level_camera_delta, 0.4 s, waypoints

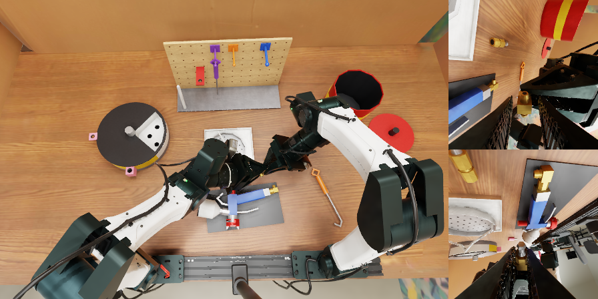R 109 687 187, -60 74 -32, 31 -16 -94, 16. L 85 682 179, 85 49 20, 42 -86 30, 33. Camera 801, -1 94 34, 100 1 0

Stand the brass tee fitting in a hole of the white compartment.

R499499500500500501484 L500500501500500500495
